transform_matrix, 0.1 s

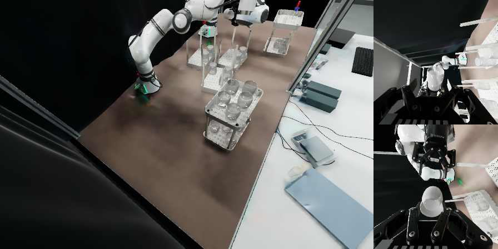R 354 139 386, -81 53 -25, 18 -18 -97, 60. L 351 240 367, -51 -84 19, 2 -23 -97, 88. Camera 854 -1148 861, -37 44 -82, 83 56 -7
right matrix: 0.559 0.177 -0.810 0.354 0.828 -0.182 0.531 0.139 -0.054 -0.967 -0.248 0.386; gripper: 0.060
left matrix: -0.862 0.023 -0.507 0.351 0.489 -0.228 -0.842 0.240 -0.135 -0.973 0.185 0.367; gripper: 0.088

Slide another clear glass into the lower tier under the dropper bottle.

right matrix: 0.558 0.176 -0.811 0.355 0.828 -0.182 0.530 0.139 -0.054 -0.967 -0.248 0.386; gripper: 0.020
left matrix: -0.763 0.158 -0.627 0.349 0.600 -0.191 -0.777 0.232 -0.242 -0.969 0.051 0.371
